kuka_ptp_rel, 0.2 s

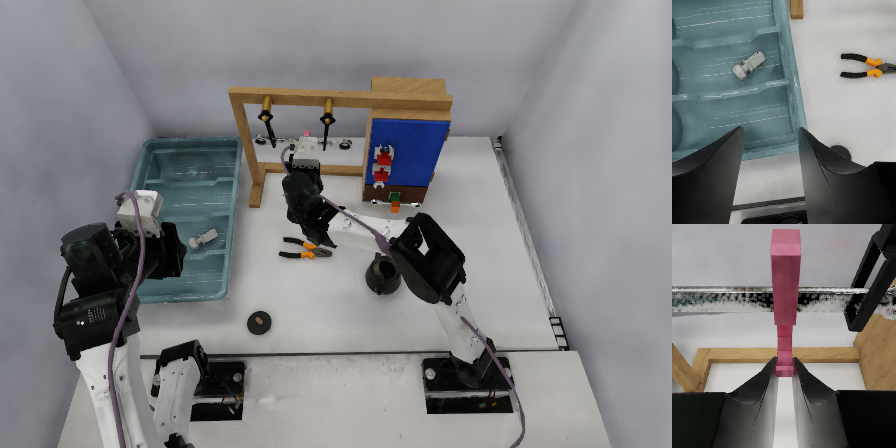R joints 51 124 90 31 54 3, 472 58 215, 100 -6 -3, -6 -100 0, 12. L joints 16 37 64 -59 20 13, 190 312 294, 86 -10 -50, -12 -99 1, 46. Camera -167 10 942, 53 -2 -85, -2 -100 1

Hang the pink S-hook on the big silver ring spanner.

R: PTP_REL {A1 -0.23, A2 0.46, A3 0.02, A4 0.50, A5 -0.19, A6 -0.02}
R: GRIP(0.0)
L: GRIP(46.6)
